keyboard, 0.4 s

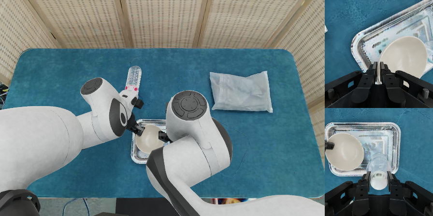R 53 693 150, 1 100 0, 100 -1 -3, 29. L -102 811 211, 29 94 -16, 84 -33 -43, 5. Camera 867, 0 93 36, 100 0 0

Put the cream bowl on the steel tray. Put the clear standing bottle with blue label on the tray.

R> s1 x29 L> x5
